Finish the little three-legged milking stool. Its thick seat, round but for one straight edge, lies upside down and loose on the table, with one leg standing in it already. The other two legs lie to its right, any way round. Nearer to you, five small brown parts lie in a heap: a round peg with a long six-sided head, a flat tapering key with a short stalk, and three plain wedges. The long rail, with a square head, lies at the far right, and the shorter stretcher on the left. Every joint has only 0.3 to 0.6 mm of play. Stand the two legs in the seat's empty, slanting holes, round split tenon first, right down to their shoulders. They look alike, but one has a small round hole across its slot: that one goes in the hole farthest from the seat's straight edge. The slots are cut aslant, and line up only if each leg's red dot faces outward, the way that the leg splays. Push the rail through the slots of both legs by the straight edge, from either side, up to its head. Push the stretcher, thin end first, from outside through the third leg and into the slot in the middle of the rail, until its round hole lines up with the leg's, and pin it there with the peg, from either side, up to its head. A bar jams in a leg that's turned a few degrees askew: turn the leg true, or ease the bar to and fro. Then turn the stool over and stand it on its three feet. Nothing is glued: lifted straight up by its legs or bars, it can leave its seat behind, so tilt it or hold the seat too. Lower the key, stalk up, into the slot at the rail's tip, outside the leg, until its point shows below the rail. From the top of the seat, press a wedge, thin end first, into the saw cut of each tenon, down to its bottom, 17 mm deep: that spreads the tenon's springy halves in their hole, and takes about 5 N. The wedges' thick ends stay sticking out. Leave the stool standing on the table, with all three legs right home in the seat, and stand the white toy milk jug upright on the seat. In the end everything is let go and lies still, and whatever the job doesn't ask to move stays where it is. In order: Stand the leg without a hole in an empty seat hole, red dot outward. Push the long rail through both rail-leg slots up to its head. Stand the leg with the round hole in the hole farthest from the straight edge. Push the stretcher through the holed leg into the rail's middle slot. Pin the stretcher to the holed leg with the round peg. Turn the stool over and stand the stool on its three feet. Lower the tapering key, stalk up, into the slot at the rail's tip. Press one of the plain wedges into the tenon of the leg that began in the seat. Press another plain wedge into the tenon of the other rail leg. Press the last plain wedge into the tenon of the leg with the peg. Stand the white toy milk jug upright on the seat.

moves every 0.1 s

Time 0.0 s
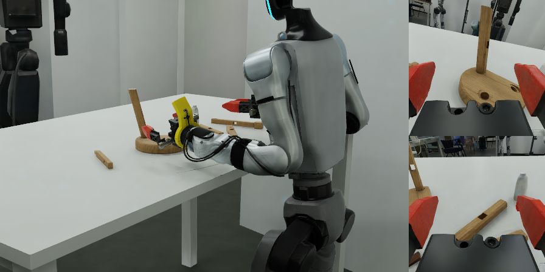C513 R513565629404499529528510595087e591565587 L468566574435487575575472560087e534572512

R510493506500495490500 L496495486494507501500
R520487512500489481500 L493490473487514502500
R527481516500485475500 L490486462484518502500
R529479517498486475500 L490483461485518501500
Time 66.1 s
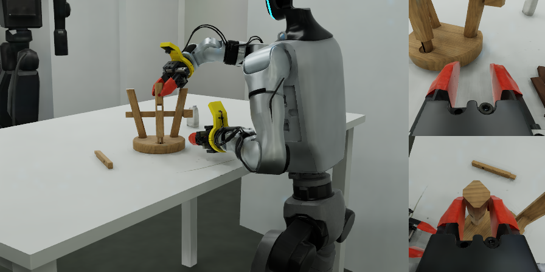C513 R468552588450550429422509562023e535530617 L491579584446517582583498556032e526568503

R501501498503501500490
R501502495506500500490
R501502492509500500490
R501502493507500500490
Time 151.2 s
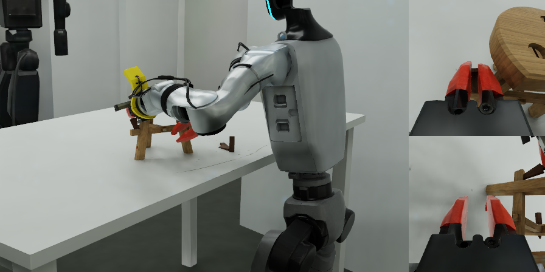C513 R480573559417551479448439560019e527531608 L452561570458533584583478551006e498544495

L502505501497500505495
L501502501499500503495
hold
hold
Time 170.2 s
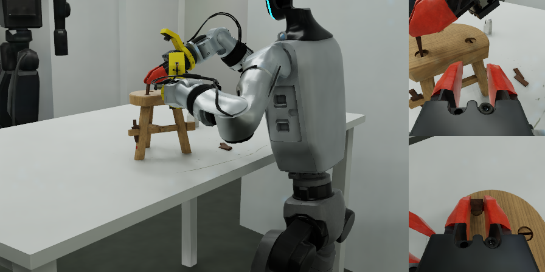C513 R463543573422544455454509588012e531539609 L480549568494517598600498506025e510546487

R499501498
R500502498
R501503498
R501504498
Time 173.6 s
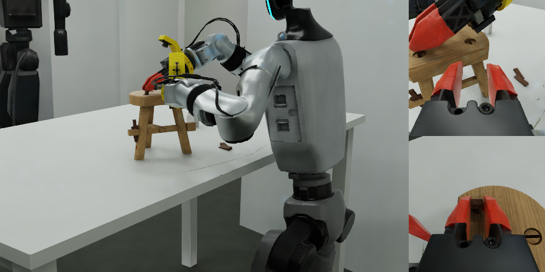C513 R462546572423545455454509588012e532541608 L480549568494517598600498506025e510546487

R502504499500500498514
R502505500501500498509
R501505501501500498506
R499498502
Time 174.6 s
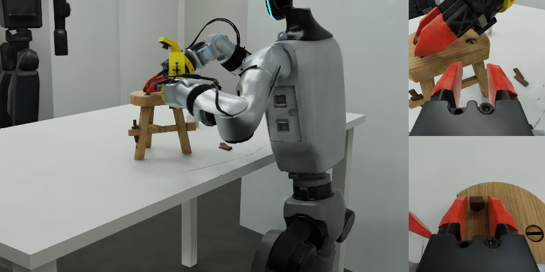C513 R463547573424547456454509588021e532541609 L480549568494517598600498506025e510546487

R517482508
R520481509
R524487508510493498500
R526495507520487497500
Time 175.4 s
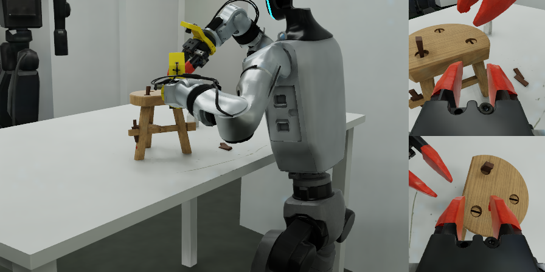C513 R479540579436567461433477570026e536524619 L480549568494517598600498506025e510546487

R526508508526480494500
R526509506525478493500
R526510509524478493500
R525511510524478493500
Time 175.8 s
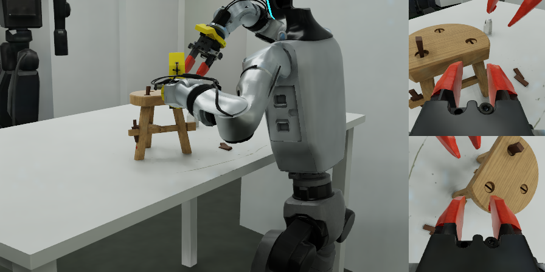C513 R489542581451581468415465540026e542511621 L480549568494517598600498506025e510546487

R525520510522477492500
R525528510522476492500
R525536511520474491500
R525539511520473491500
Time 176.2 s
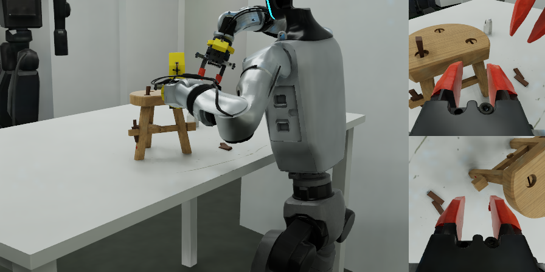C513 R499551584469592477405469503026e545507622 L480549568494517598600498506025e510545487

R524541511518473491500 Le499495498
R525542511517473490500 Le499494498
R525542512516473489500
R526542512515472488500
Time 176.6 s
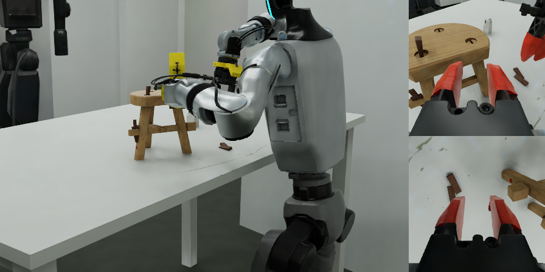C513 R508565587486598488407483466026e544509622 L480549568494517598600498506025e510544486

R526543512514471487500
R526543512513471486500
R516528510509482491500
R507513507505493496500
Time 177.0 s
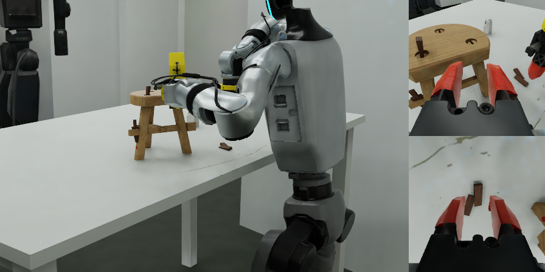C513 R515576589501600498421500439026e541513622 L480549568494517598600498506025e510544486

R501503505
R499502503
R499502503
R499502503
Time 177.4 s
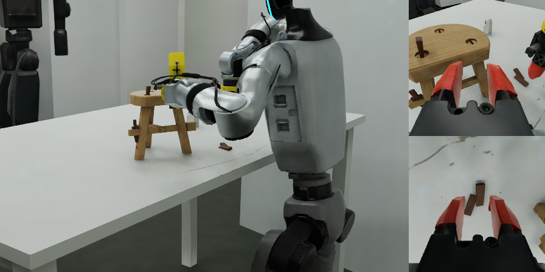C513 R516577590502600499421501439026e541513622 L480549568494517598600498506025e510544486

R499501502
hold
hold
hold
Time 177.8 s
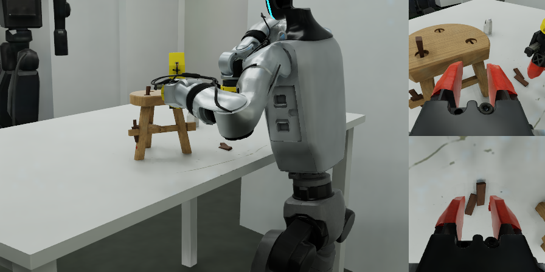C513 R515577590502600499421501439026e541513622 L480549568494517598600498506025e510544486

hold
R498509501
R496516501499501499500
R495519502
R495516502
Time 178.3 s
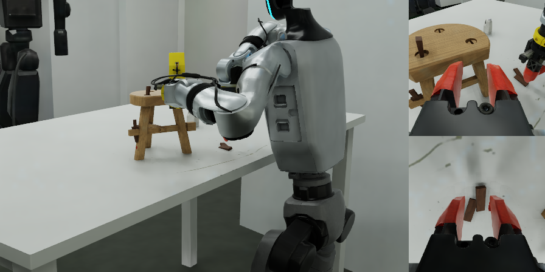C513 R515582591503600499420502441026e540516621 L480549568494517598600498506025e510544486

R496513502
R497510501499500500500
R497509501
R498507501
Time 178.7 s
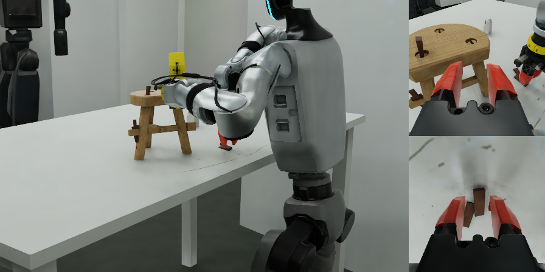C513 R514586591503600498419502441026e539519621 L480549568494517598600498506025e510544486

R499507500
R500507499
R500507499
R500504499500500500492
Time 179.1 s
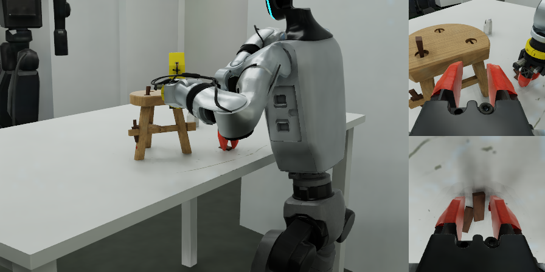C513 R513588591503600498420501440024e539520621 L480549568494517598600498506025e510544486

R500502500500500500492
R501502500500500500495
R502502501
R502502501
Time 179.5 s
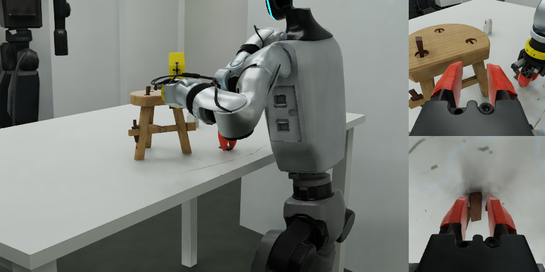C513 R513588591502600497420500440019e539520621 L480549568494517598600498506025e510544486

R502502501
R502502501500501499481
R502502501500501499481
R503502501500501498488
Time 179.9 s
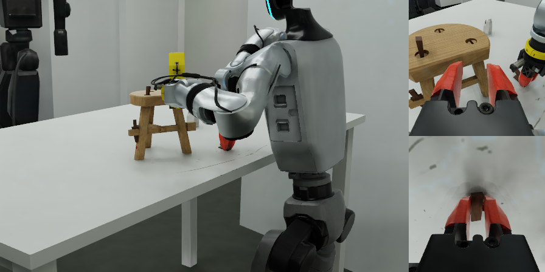C513 R513588591501600497420499440012e539520621 L480549568494517598600498506025e510544486

R503502501500501498488
R503502501500501498488
R503502501
R503502501
R502502501
R502502501
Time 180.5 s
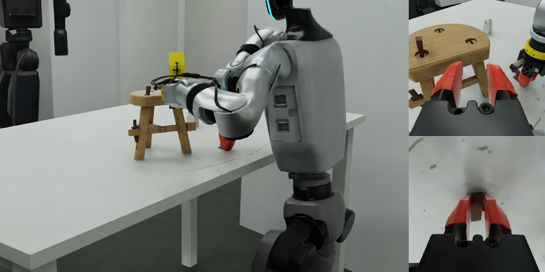C513 R513588591502600497420499440012e539520621 L480549568494517598600498506025e510544486

R502502501
R502502501
R502502501
R502502501
R500479500499505501490
R497456499497508504490
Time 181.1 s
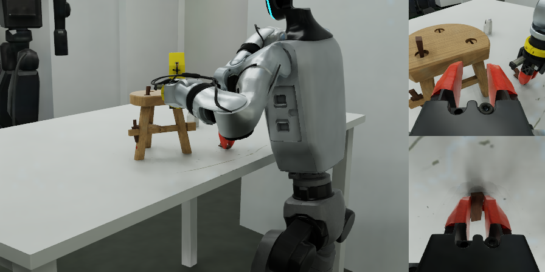C513 R512584592501600498418499443012e540518621 L480549568494517598600498506025e510544486

R489442494492515510490
R485443488488520513490
R482453488485524514490
R480459489483524514490
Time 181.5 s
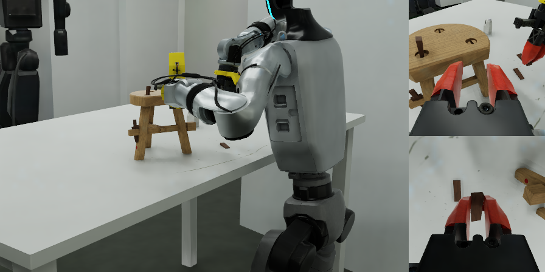C513 R508567590485598487408482466012e547511624 L480549568494517598600498506025e510544486

R480466490481524513490
R479470491480524513490
R479472491480524513490
R479472491480524513490
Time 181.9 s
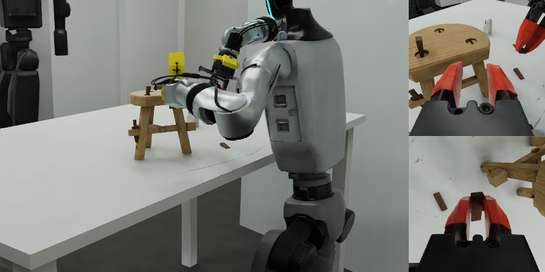C513 R501558588465590474407464500012e551511626 L480549568494517598600498506025e510544486

R479471492479524512490e504512504
R479471492478523511490e502515504
R478469493477522511490
R478468493476520511490
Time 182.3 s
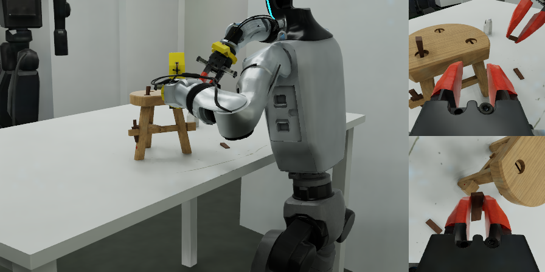C513 R494550586447577464416459535012e551516627 L480549568494517598600498506025e510544486

R479468494474519510490
R479468494472518509490
R479468494472517509490
R480468494471517509490
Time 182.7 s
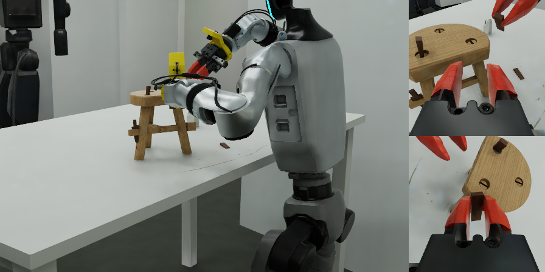C513 R487542584432559456431468565012e551523627 L480549568494517598600498506025e510544486

R480470494471516509490
R480472494470516508490
R480479494469513508490
R481486494469511508490
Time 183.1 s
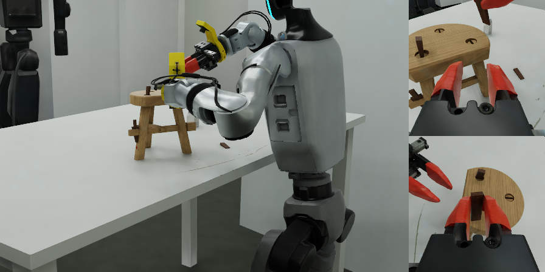C513 R481538581421538453446491584012e550532626 L480549568494517598600498506025e510544486

R484495496474509508490 Le499495499
R486499497479507507490 Le499495498
R491497500488504506490
R495495500495502504490e499510495
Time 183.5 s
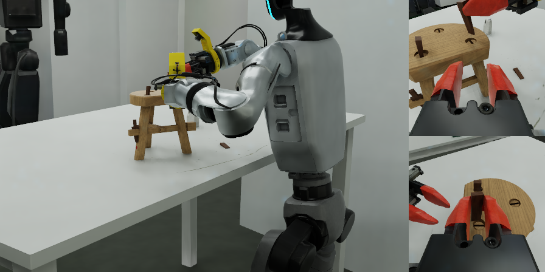C513 R477539580415524453453508588012e550541623 L480549568494517598600498506025e509543486

R499493500499501503490
R500494499
R500494500
R500494499
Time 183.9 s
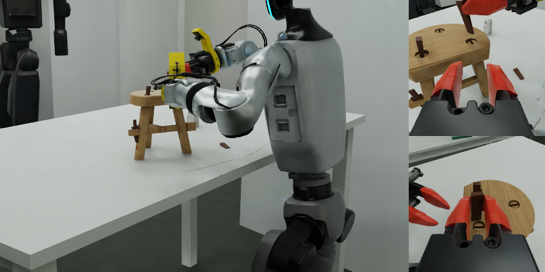C513 R477539580415523453453509588012e550542623 L480549568494517598600498506025e509543486

R500495499
R500496499
R500498499
hold
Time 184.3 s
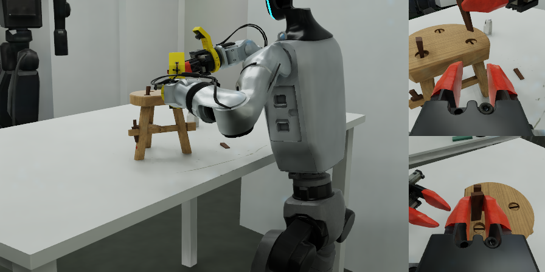C513 R477538580415522453453508588012e550542622 L480549568494517598600498506025e509543486

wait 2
R500502501502507501490
R500505502504514502490
R501508501505518501490
R501511501506520500490
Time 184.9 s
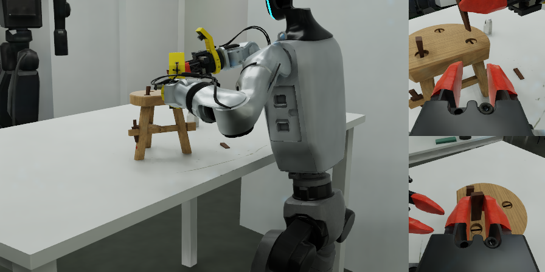C513 R476538581407520469469502595012e549545621 L480549568494517598600498506025e509543486

R502512500504513500490
R503514499502505499490
R502511501
R501506500
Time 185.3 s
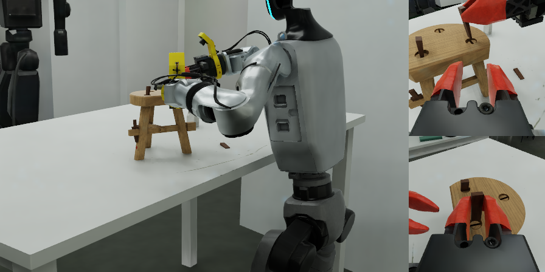C513 R476541581405521477476500597012e549547619 L480549568494517598600498506025e509543486

R501504500
R501504500
R501503499
R501503499
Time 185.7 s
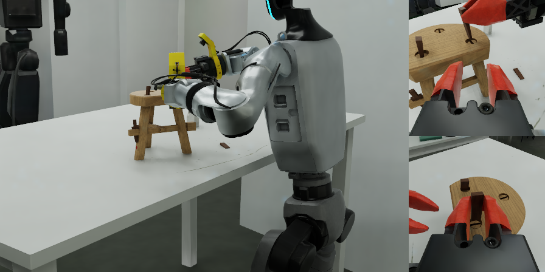C513 R477541581405521477476500597012e549547619 L480549568494517598600498506025e509543486

R501503500
R501502499
hold
hold
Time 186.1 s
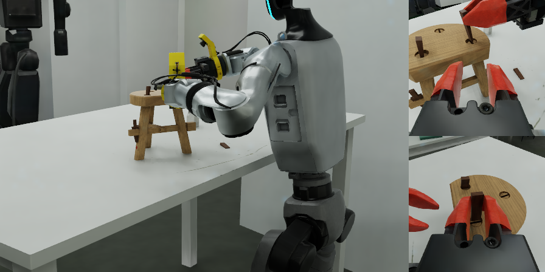C513 R477542581405522477476500597012e549547619 L480549568494517598600498506025e509543486

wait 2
R500502500500501500490
R500504500
R500504500
R500503501
R501501501
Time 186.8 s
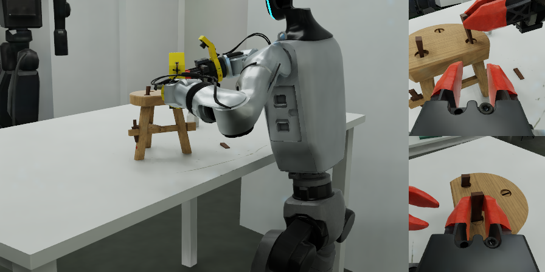C513 R477543581405522477477500597012e549548619 L480549568494517598600498506025e509543486

R502501502
R501502502
R500502501
R499502501
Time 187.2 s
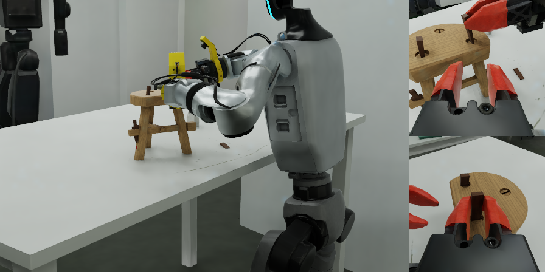C513 R477543581405522477477500597012e550548619 L480549568494517598600498506025e509543486

R499503500
R500503501
R500503501
R500502501
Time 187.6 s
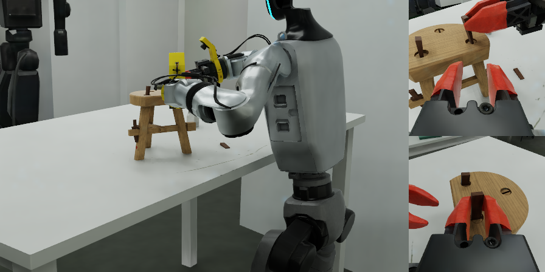C513 R477544581405521477477500597012e550549619 L480549568494517598600498506025e509543486

R500502501
R500502501
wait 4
R501506500500500498490
R502511500
R503515500501500497490
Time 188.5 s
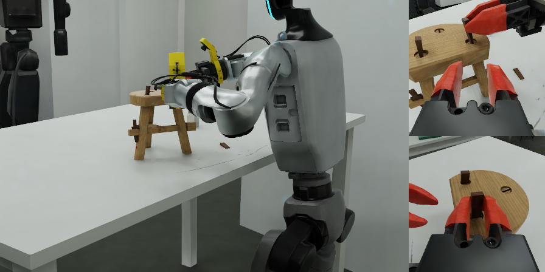C513 R477545581405521478477501597012e551549618 L480549568494517598600498506025e509543486

R503518500502500496490
R503516500502499495490
R503517500502499494490
R503518500502499494490
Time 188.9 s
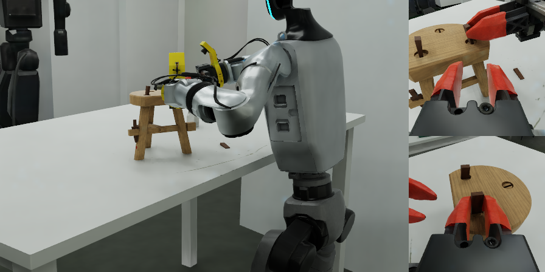C513 R478547581405522477477501597012e552550618 L480549568494517598600498506025e509543486

R503516500502500494490
R503516500502500494490
R504519500502499493490
R504518500502499493490
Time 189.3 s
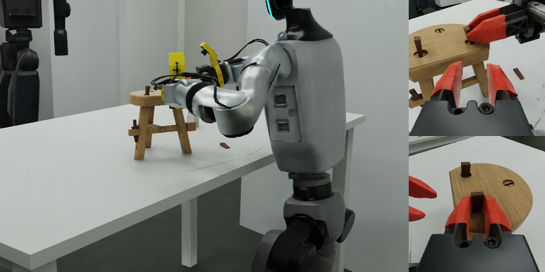C513 R478547581405522477477501597012e552550618 L480549568494517598600498506025e509543486

R503517501502499494490
R503516501502500494490
R503516501502500494490
R503516501502500494490
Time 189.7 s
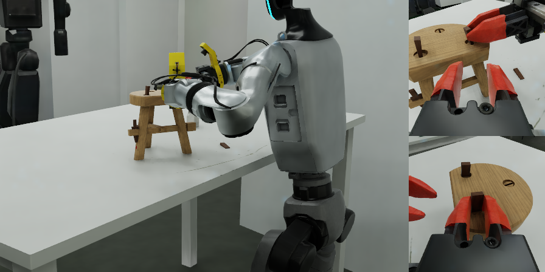C513 R478547581405522477477501597012e552550618 L480549568494517598600498506025e509543486

R504515500502500494490
R503515501502500494490
R503515501502500494490
R503516501502500494490
R504519500502499493490
R505522500503499492490
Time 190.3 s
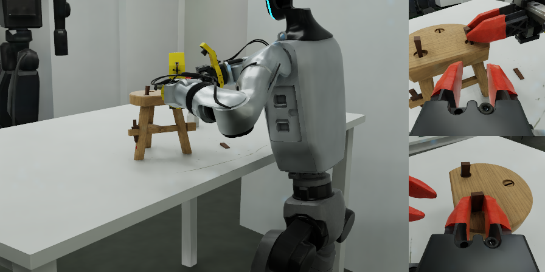C513 R478547581405522477477501597012e552550618 L480549568494517598600498506025e509543486

R505524501503500491490
R505523502503500491490
R505523501503500491490
R505523501503499491490
R505523501503499491490
R505523501503499491490
R505523502503500491490
R505523502503500491490
R505523502503500491490
R503511501501500495490
R500500500500500500490
hold
R501504499
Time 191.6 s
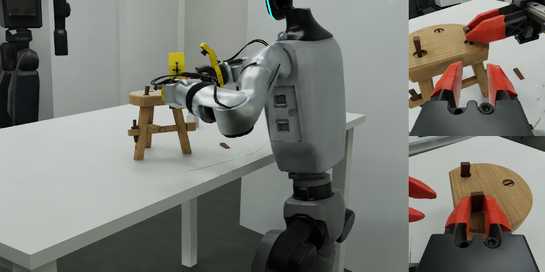C513 R477547581405522477477501597012e552550618 L480549568494517598600498506025e509543486

R501505500500500498514
R501506500501500497509
R501506500501500497506
R501503499
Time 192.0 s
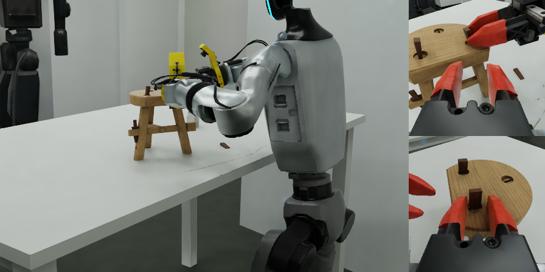C513 R478548581405523477477501597021e552550618 L480549568494517598600498506025e509543486

R500502499
R500502499
hold
hold
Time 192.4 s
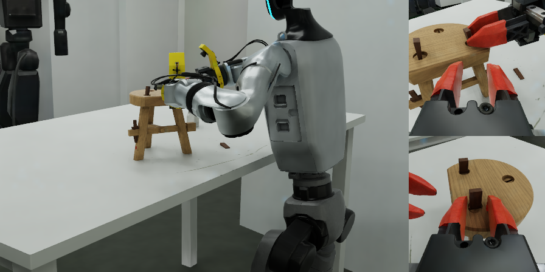C513 R478548580406524477477501597020e552550618 L480549568494517598600498506025e510543486

R507497502 L505515492498499500500
R513493504 L511530484496498499500
R521488505 L524537503490495499500
R523482504 L534533527486494499500
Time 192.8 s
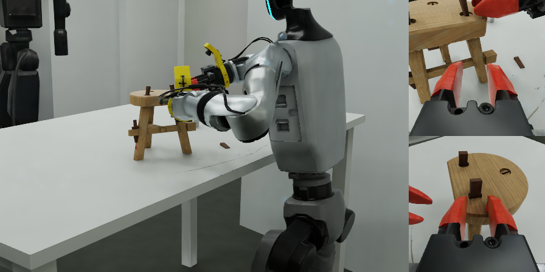C513 R482548582406527478477500597020e554549620 L484558567489523597599496512025e513546486

R513466506498499507500 L543533543482493498500
R502454508499498511500 L546538543479491495500
R486464521499499510512 L550543541477491492500e462545567
R475481533498499506512 L554549537475493491500
